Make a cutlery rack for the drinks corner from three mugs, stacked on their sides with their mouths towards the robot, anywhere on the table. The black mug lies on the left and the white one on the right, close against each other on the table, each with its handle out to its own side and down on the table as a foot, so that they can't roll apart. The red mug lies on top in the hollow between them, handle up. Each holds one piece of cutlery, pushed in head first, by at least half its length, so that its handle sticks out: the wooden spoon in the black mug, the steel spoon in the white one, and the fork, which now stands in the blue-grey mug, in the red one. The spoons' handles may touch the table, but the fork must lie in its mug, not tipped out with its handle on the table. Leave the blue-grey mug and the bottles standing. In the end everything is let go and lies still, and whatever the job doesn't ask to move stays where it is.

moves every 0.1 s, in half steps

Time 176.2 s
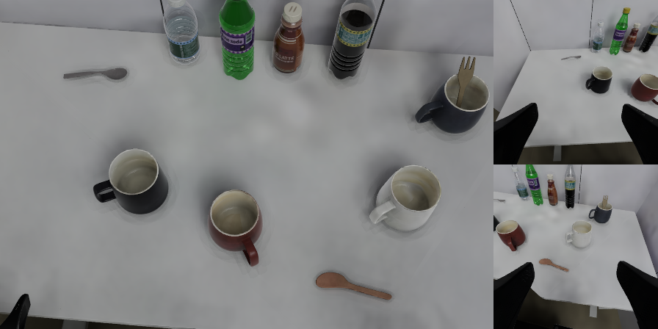C566 R567673266495549587599494509100 L421672283514550586599497485100

R497490510493506513460 L506488516489498491460
R494482519486512525460 L511478529478494482460
R492468537476522543460 L524466560463488471460
R491460551471530553469 L534460581455482466469
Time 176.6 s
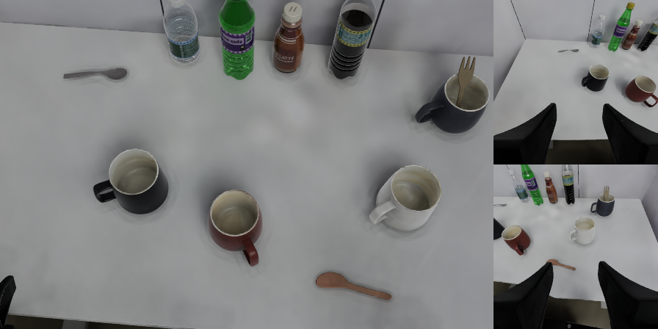C566 R566670270493557582600509502047 L423669289516561578599487490048

R492460567468536559482 L550468606451478467482
R493464577468540561494 L564478618449474469494
R494472587468544559500 L579500627452470477500
R499478593467544555500 L581518633454466484500
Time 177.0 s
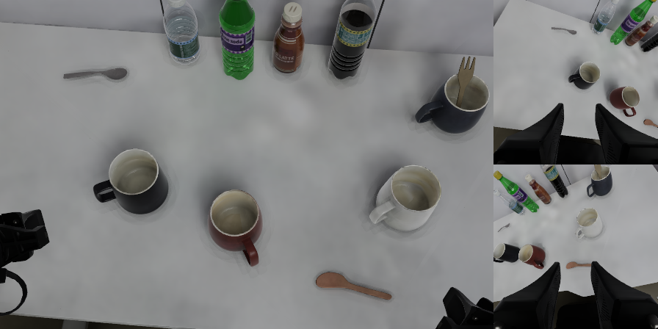C566 R565666280490569572591535479036 L432666304519577560596471507036

R499488599467546555500 L585542630459466490500
R500496602467546555500 L589556626461470496500
R504508606465550554500 L586574618466472499500
R509516610465552552500 L583586613468472503500
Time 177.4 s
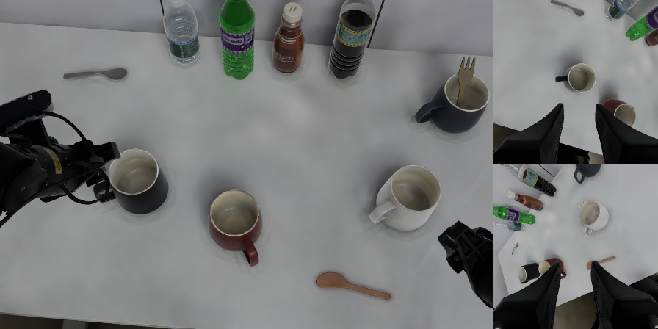C566 R565666298484580558564553445036 L448679327511592538591476533036

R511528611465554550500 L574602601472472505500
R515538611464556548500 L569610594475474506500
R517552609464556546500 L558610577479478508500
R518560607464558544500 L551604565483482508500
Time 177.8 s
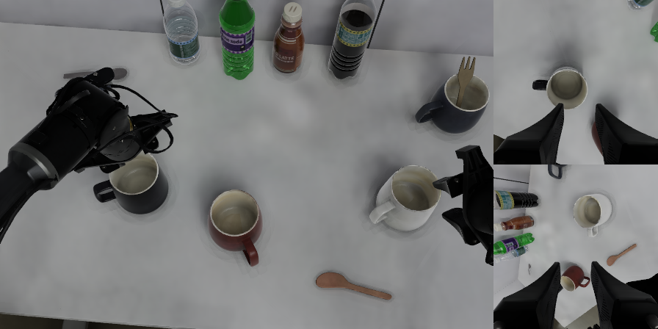C566 R567675315477587544529549418036 L458697341502597523586487548036

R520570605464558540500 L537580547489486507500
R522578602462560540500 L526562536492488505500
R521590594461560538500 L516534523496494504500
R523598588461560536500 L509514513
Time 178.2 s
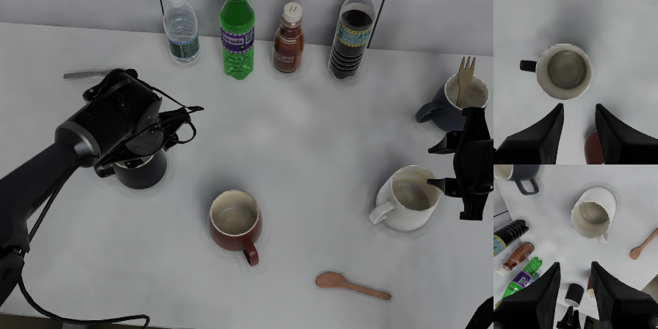C566 R569689331471590531491530405036 L462707345498598518584492554036

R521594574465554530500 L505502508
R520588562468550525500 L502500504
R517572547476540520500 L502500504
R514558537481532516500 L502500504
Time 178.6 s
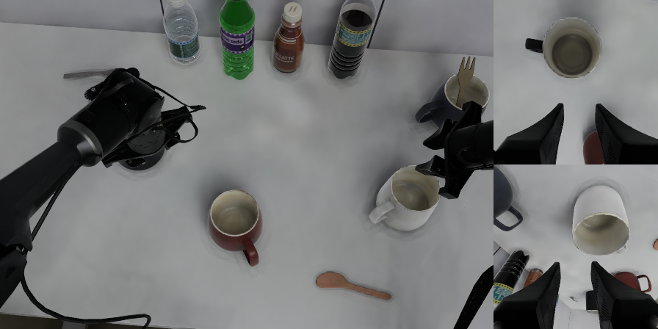C566 R571703339466591523467511406036 L463707346498598518584492554036

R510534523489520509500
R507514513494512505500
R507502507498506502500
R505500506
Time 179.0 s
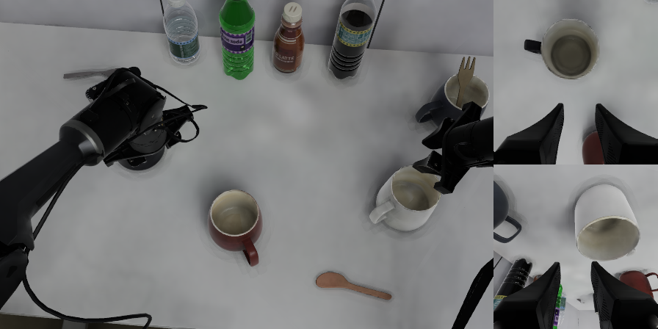C566 R572707341465591521459506409036 L463707346497598519584492554036

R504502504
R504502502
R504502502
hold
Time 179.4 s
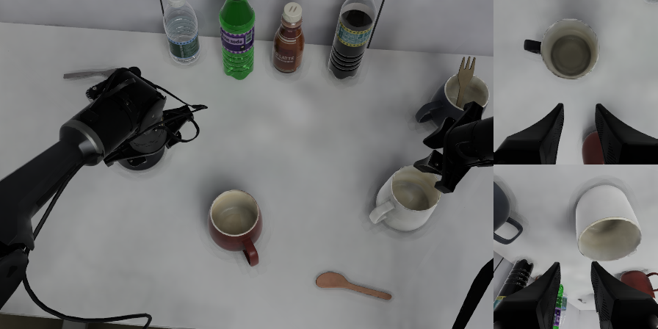C566 R573707342465591522458505409036 L463707346497598519584492554036

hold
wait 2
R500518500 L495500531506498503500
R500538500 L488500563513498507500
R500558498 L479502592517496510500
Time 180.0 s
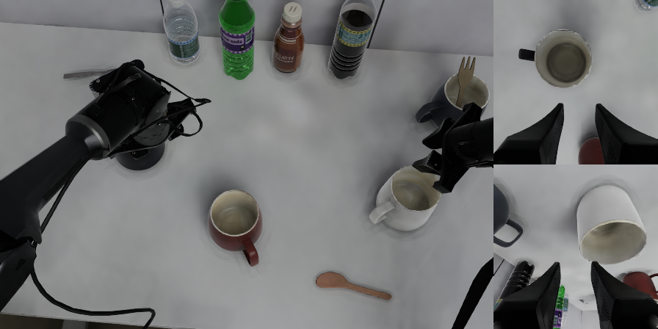C566 R573709342464591522458506410036 L464707350496598522584492553036

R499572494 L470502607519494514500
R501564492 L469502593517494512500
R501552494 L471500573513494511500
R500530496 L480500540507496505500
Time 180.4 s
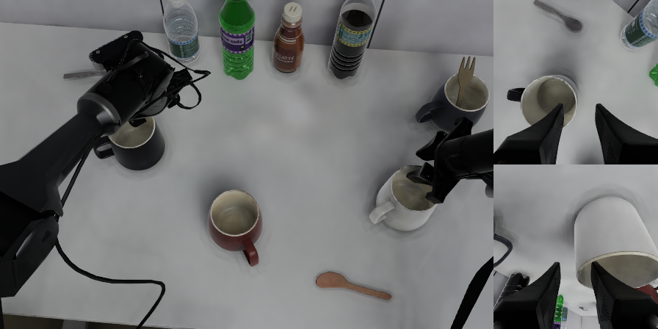C566 R573719342464591522457505410036 L460708367489594532584491554036

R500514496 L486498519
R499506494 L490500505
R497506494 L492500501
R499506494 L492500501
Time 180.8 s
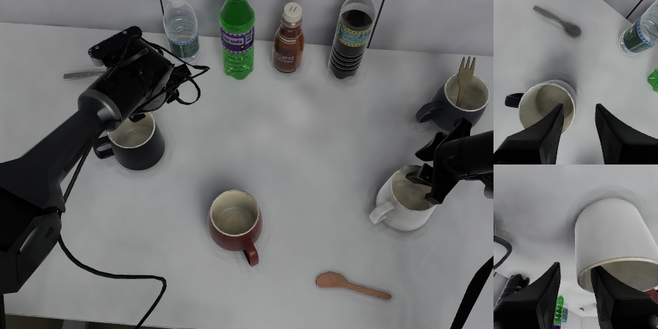C566 R573720342464591522457505410036 L460708368489594532583491555036

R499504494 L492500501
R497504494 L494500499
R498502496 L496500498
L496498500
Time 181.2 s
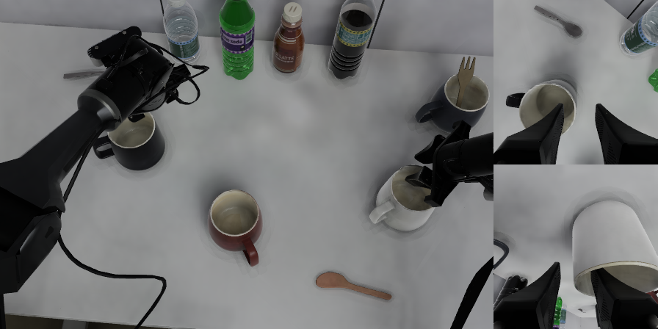C566 R573721341464591522458505409036 L459708368488594532583492555036

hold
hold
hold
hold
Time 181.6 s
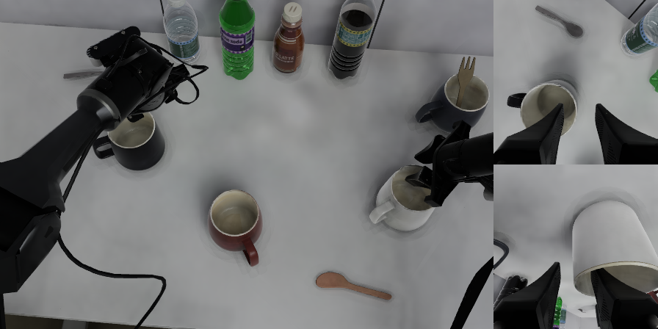C566 R573721341464591522458505409036 L459708368488594532583492555036

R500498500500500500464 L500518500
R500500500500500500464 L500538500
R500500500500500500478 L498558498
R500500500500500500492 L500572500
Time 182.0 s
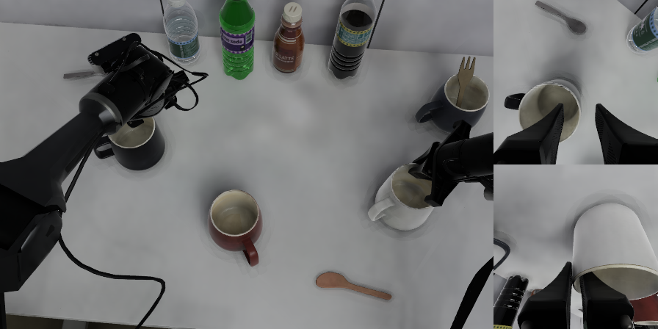C566 R573721341465591522458506410008 L458713367487594531583493555036

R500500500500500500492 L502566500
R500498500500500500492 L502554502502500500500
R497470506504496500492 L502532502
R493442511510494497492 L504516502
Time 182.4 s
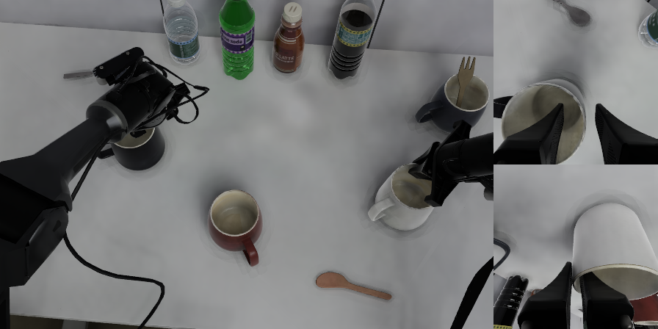C566 R573720341465591522458506409008 L458720367486594531583494555036

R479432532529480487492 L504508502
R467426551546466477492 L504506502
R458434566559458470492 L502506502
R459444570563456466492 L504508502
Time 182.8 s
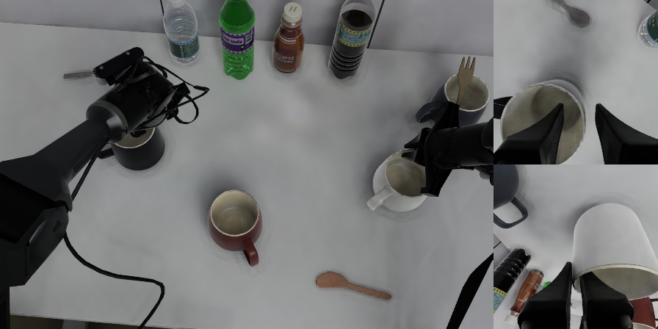C566 R568713347470589535477529407008 L458720367486594531583493555036

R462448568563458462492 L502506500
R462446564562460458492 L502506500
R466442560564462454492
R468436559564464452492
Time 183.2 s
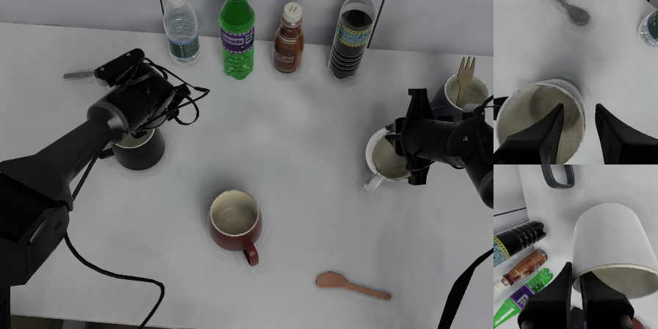C566 R562710355476583551505553416008 L458721367487594532583493555036

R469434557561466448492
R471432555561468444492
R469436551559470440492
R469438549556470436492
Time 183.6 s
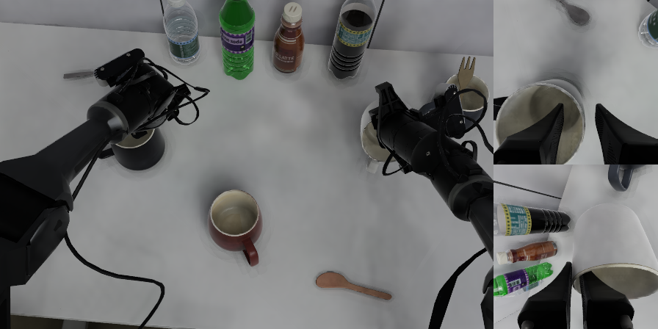C566 R555706361485572568537568436008 L458721367487594532583493555036

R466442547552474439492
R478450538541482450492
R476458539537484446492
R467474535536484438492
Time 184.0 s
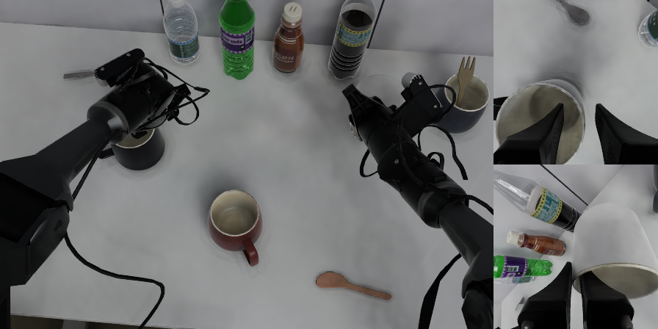C566 R548703366493559580566563460008 L458721367487594532583493555036

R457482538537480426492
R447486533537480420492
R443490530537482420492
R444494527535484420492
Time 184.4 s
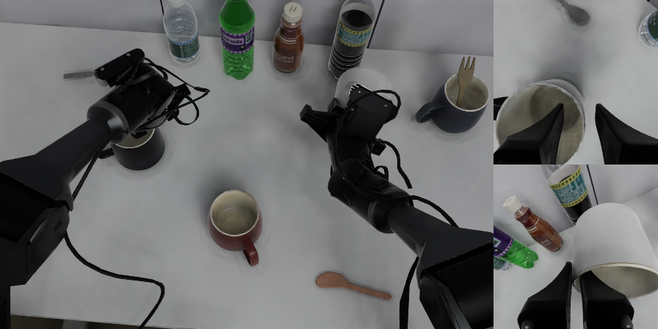C566 R540708367501552585589538475008 L458721367487594532583493555036

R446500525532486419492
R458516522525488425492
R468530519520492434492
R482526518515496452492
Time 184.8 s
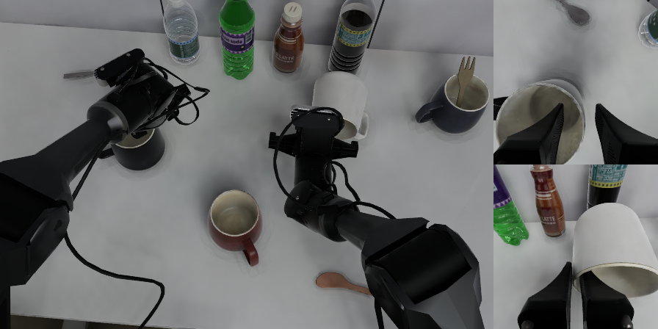C566 R530721367511544589599498489008 L458721367487594532583493555036

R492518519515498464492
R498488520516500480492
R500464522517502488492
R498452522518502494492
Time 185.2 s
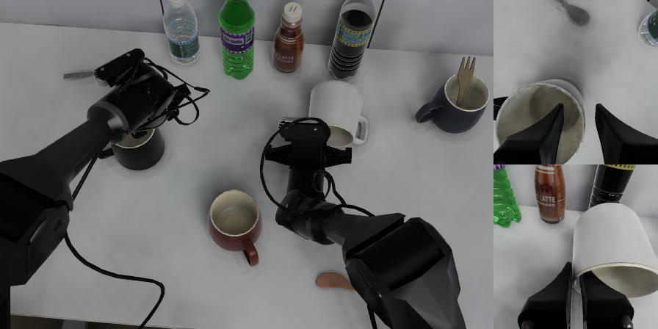C566 R530727367514543589599488490008 L458721367487594532583493555036

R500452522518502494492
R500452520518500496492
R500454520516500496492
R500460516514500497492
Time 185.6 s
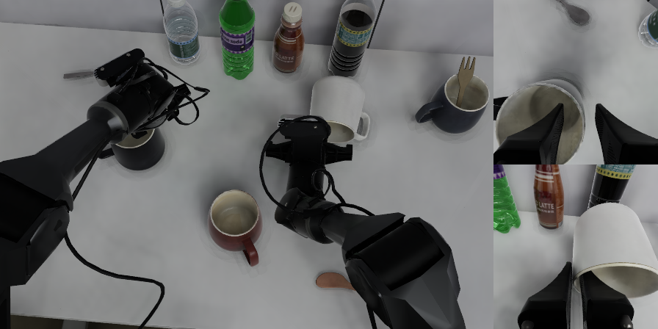C566 R530725369516540590599487489008 L458721367487594532583493555036

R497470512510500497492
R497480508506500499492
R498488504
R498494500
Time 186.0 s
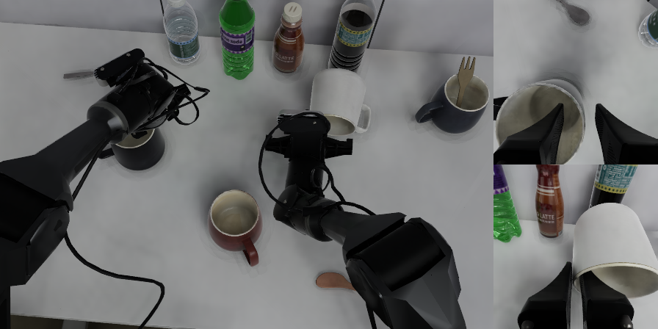C566 R530722370516536592598487488008 L458721367487594532583493555036

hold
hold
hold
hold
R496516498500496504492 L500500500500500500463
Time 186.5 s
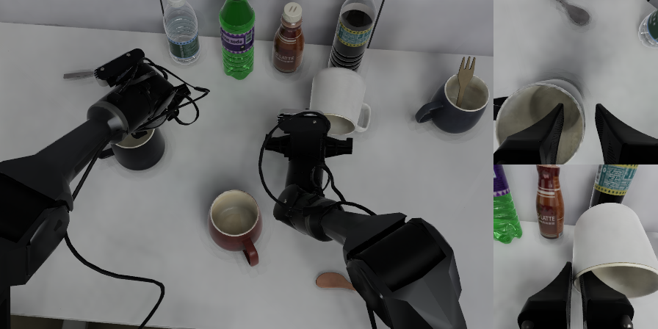C566 R530721370516536592598487488008 L458721367487594532583493555036

R494530501503492510492 L500500500500500500463
R494540499501492512492 L500500500500500500478
R496552496499494510492 L498500498500500500489
R506548495498498504492 L498500498500502500489
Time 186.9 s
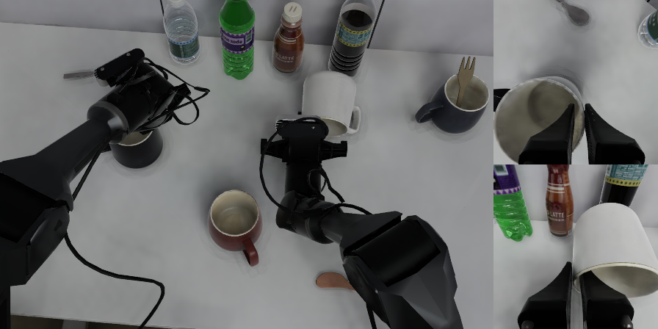C566 R527725370508535593600494493008 L458721367487594532583493556011

R510540497 L498500498500502500489
R512528497 L497486492496512500490
R512520497 L495474486492522503490
R512520497 L489472473486542503490
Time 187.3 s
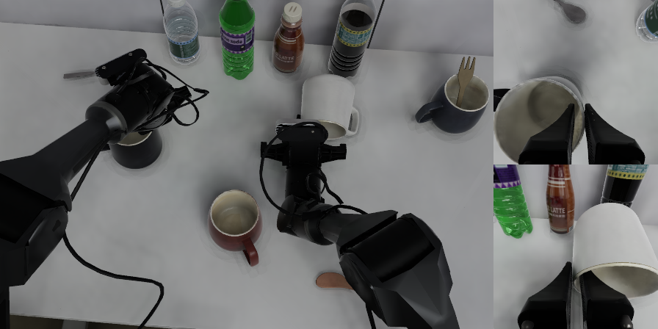C566 R527727370508534594600494494008 L458721367489595530587495549011

R512520497 L486470463482558504490
R512520497 L484468459482568502490
R512520497 L488468461484572500490
R512520497 L492468463487574495490
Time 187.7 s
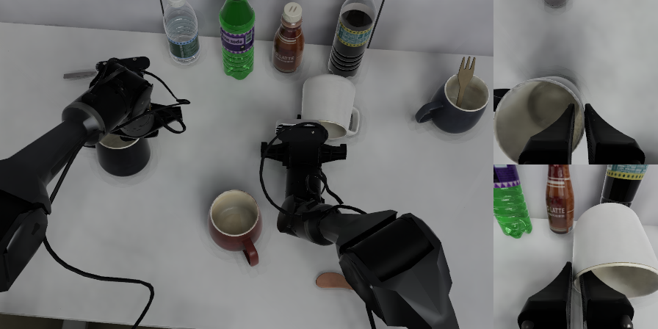C566 R527727370508533594600493494008 L455720360497598521599500515011

R510518497 L494468462489576493490
R508516497 L496470462493576491490
R504516496 L499472464495576490490
R504514496 L501474466499576488490
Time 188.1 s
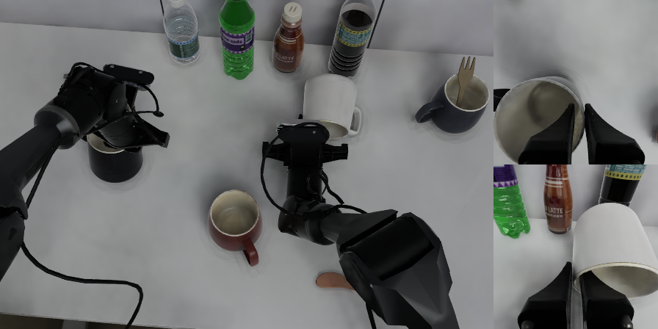C566 R528727371509533594600493493008 L453720354508599512596495473011

R502514496 L503476468503574488490
R502512496 L505478469505574485490
R502512496 L507480473508574483490
R502512496 L510480479512572481490
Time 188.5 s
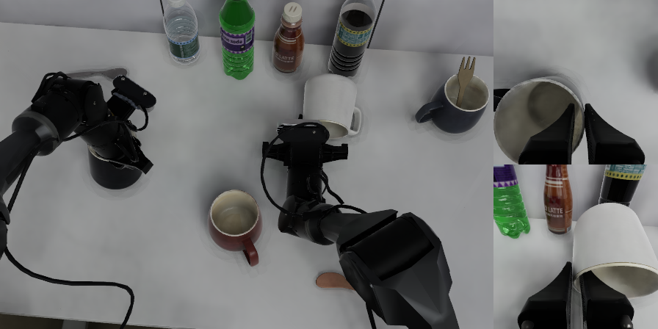C566 R528727371509533594600493493008 L453720347519598505577488437011

R502510498 L510480481516570480490
R502510498 L511482485518564480490
R502510498 L511486487518560480490
R502508498 L511488493518548482490
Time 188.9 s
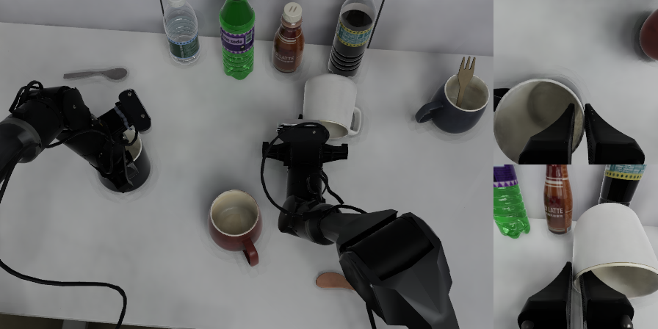C566 R528727371509533594600493493008 L453720343529596501548486413011

R502508498 L512492497517538484490
R502508498 L512496501513522489490
R500508498 L511502505509510493490
R500506498 L511500505506502495490
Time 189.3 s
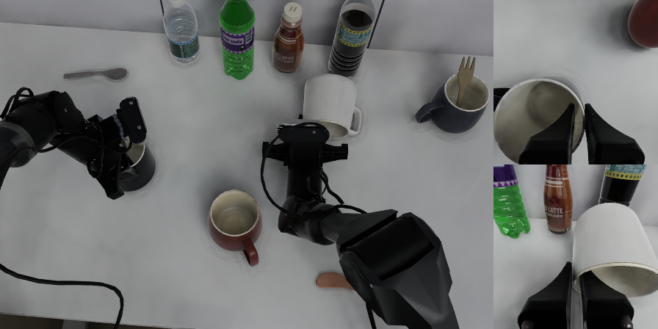C566 R528727371509533594600493493008 L453721343534594502536489407011

R500506498 L508496503
R500506498 L508496503
R500506498 L508496503
R500506498 L508496503
R500506498 L508496503
R500504498 L506496503
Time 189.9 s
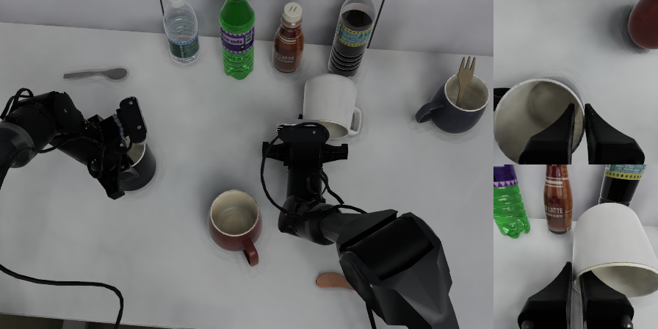C566 R528727371509533594600493493008 L453721343534594502536489407011

R500504498 L506496503
R500504498 L504498502
L504498502
hold
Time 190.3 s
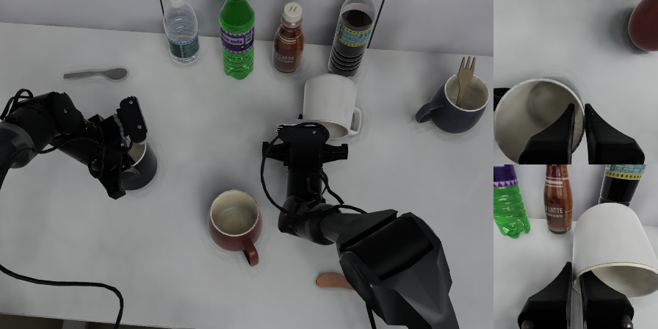C566 R528727371509533594600493493008 L454721343535594503536489407011

hold
hold
R500502500498500502528 L502498500500500500525
R500502500498500502528 L502498500500500500526
R500496500500498498520 L500498500500500500519
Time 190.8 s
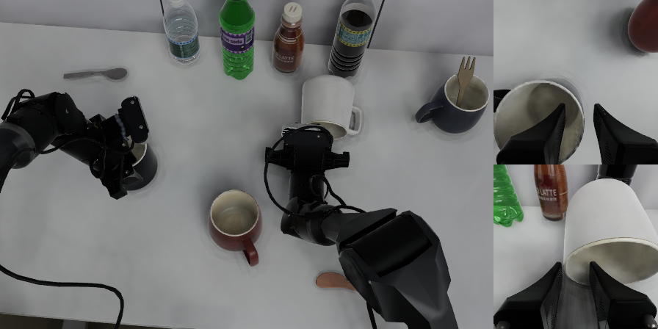C566 R529733369509540591600497491033 L454721343535594503536490407033

R493466509509496493500
R491460511511496493500
R491464511512496495500
R491470509510498497500
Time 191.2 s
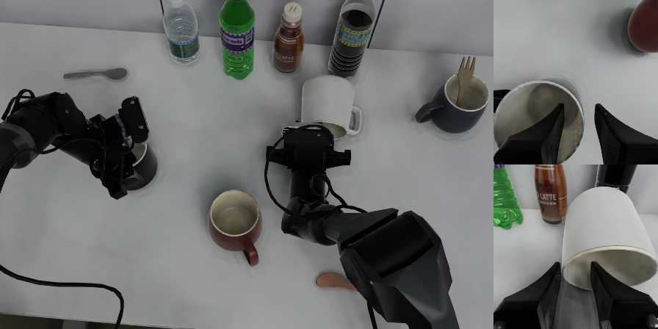C566 R530731370510537592600494492035 L454721343535594503536490407035

R490468477506498497500 L498468496500504502500
R489464447 L495438492503508506500
R526460415497488490500 L488434477508528521500
R564464397492478485500 L482446458512544537500
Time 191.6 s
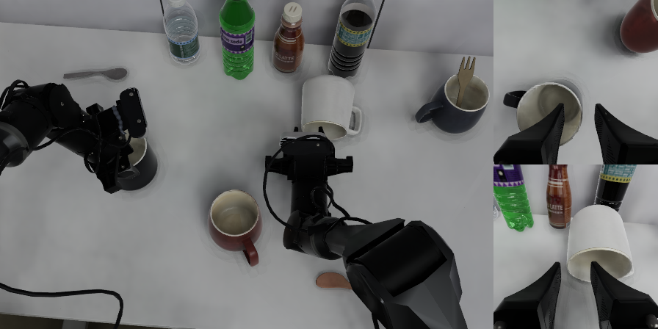C566 R530723361506536593599490497035 L454712343531595506528496404035

R595476396488470481500 L475466452517556549500
R605484403486466481500 L470476457519560552500
R600484416489466487500 L465486475519560554500
R593482425491468491500 L465492491519560556500
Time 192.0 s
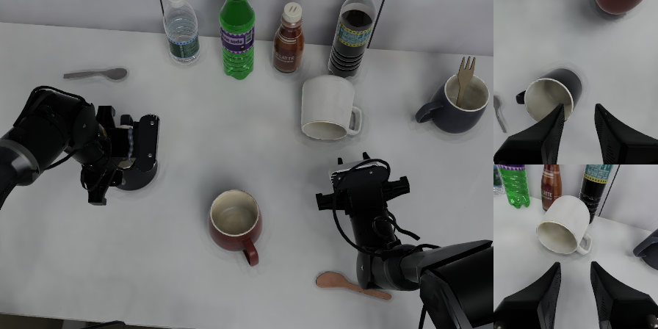C566 R548718346494541591597480516035 L452707338508599512495512401035

R584478434493472495500 L470498519518560559500
R580478438495474494500 L476504539518560561500
R576482436495478494500 L488512567518558563500
R574486431493478493500 L500520586518558565500
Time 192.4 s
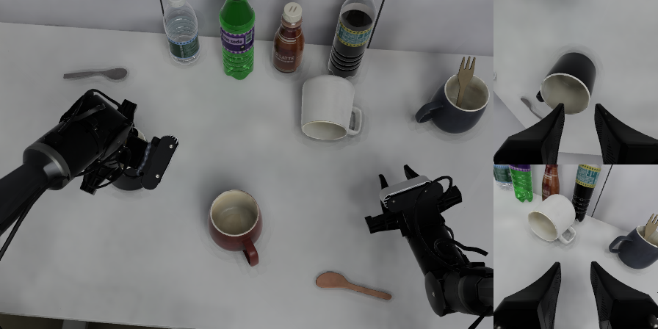C566 R562712336483541590593476528035 L450707345484595525459517411035

R559502420489478493500 L511530593518554563500
R545516409483476494500 L519538593518552559500
R518538398475470494500 L517552571512538545500
R501552387470466497500 L515562553509528533500
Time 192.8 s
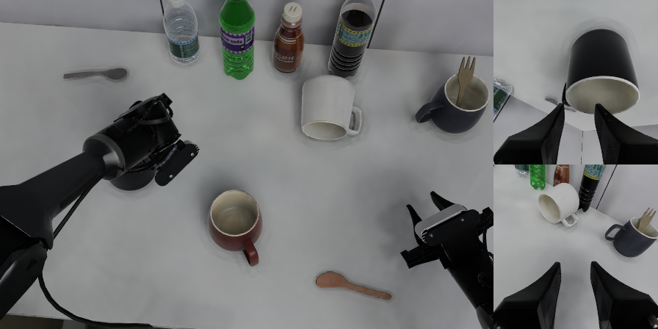C566 R570712323472547584587475543035 L453714357466586539434507426035

R474566376464460501500 L511556529506516520500
R457574368458458506500 L508548515503510510500
R447568370461458510500 L505530508502504504500
R446562379461460512500 L500520502
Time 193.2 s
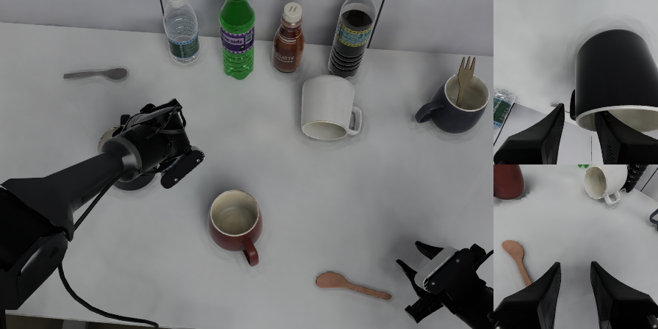C566 R564721304453559566574485566035 L454720361465583543430506429035

R454548400467470513500 L498514498
R464536419473478511500 L496514498
R479524448481488508500 L498514498
R489516471486496505500 L498514496
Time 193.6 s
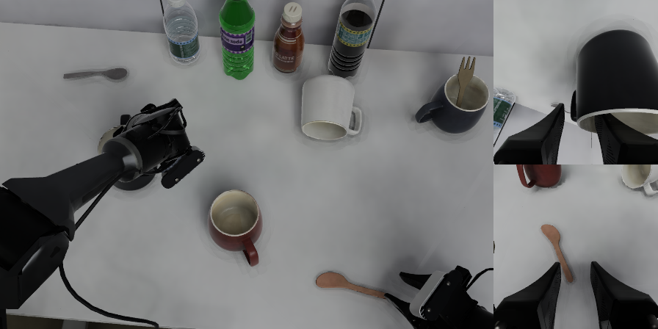C566 R559725294443563553564494577035 L454720361464583543430506429035

R494512482488500505500 L498512496
R497512486490504503500 L498506498
R499512488490504503500
R499512490492504503500
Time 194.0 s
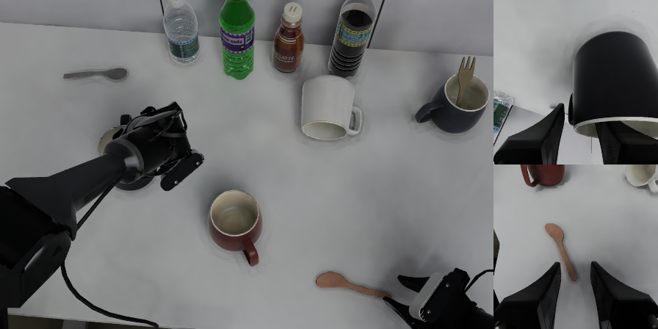C566 R559725293442563552564496577035 L454721360463583543429505429035

R499510492494504503500
R499506494
hold
hold
